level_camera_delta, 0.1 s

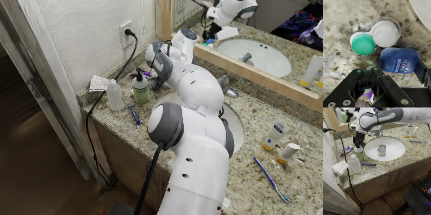R -30 799 820, -38 92 14, -28 4 -96, 54. Camera 813, 0 76 65, 100 1 0

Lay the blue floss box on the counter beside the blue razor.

R500481498500500501459
